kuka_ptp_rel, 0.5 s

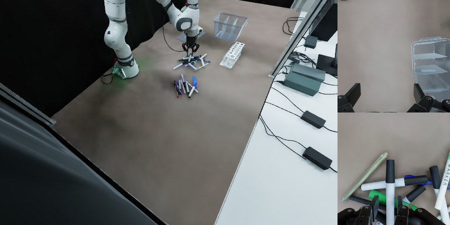R joints 28 16 18 -134 -12 148 -58, 353 -151 65, 0 -2 -100, 93 37 -1, 34. L joints 5 -1 -9 -90 4 88 1, 550 524 478, -1 7 -100, -7 -99 -7, 88. Camera 854 -1146 862, -34 44 -83, 83 55 -6

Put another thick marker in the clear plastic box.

R: PTP_REL {A1 0.07, A2 0.08, A3 -0.20, A4 -0.43, A5 -0.17, A6 0.50, A7 0.07}
R: GRIP(34.0)
